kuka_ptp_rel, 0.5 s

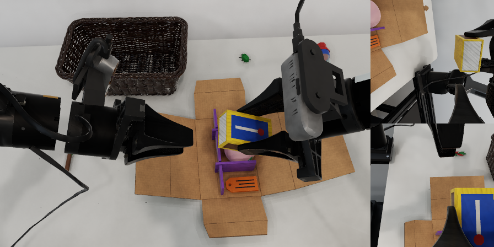R joints 22 70 -49 56 58 -93, 200 -56 271, 13 78 -61, 99 -8 10, 44. L joints -19 69 -44 -71 60 18, 182 35 284, 4 -91 -42, -11 -42 90, 24. Camera 6 11 625, 50 4 -86, -1 -100 -5

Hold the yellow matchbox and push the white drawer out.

R: PTP_REL {A1 0.53, A2 -0.11, A3 0.46, A4 1.07, A5 0.52, A6 -2.05}
R: GRIP(39.2)
L: PTP_REL {A1 0.01, A2 0.01, A3 -0.06, A4 -0.01, A5 0.00, A6 0.00}
